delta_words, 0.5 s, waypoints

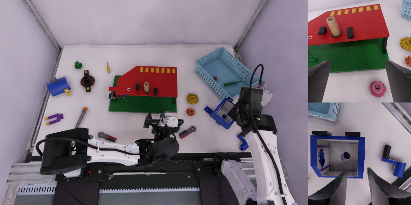R 370 679 301, 45 72 53, 75 1 -66, 32. L 36 659 294, 5 3 100, 99 12 -6, 85. Camera 837, 1 88 47, 100 -1 0

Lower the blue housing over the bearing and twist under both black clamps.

R right 5 down 22 near 5 cw 4 tipright 1 close 1 L left 1 tipaway 0
